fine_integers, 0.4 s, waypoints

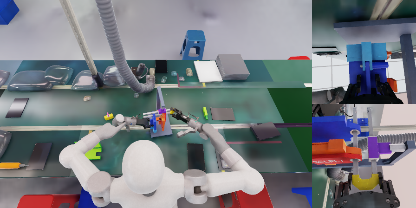R 476 -165 268, 59 80 1, -1 0 100, 54. L 459 -20 134, 14 -86 -50, 99 15 2, 31. Camera -97 -16 1244, 55 -3 -84, -4 -100 2
47638,-16536,26765,5998,18507,18554,5386,45909,-2015,13360,14481,16603,-8213,3095

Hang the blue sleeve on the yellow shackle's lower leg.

47617,-16502,26769,5997,18501,18560,7040,45741,-855,13871,14477,16640,-8204,3220
